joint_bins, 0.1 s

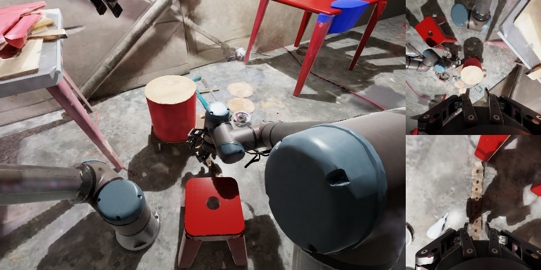R joints 131 -65 108 -140 -88 -15, 354 194 27, 8 11 -99, -84 55 0, 47. L joints 79 -126 79 -71 -84 -10, 260 418 601, 47 0 -88, 0 100 0, 40. Camera -123 6 733, 62 28 -73, 42 -91 0

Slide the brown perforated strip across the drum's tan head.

128 128 128 127 128 128 135 128 128 128 128 128 128 117
